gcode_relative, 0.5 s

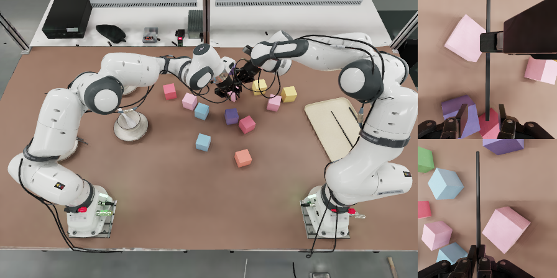R 591 -149 131, -1 54 -84, 0 -84 -54, 5. L 500 -136 134, 1 -45 -89, 2 -89 45, 42. Camera -242 -7 1119, 45 0 -89, 0 -100 0

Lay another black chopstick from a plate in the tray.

T1 G91 G1 X-15.1 Y-34.7 Z-1.1 A-3.0 B-0.2 C1.1 S0.1
T2 G91 G1 X-17.6 Y66.7 Z6.5 A2.6 B0.3 C5.9 S57.9
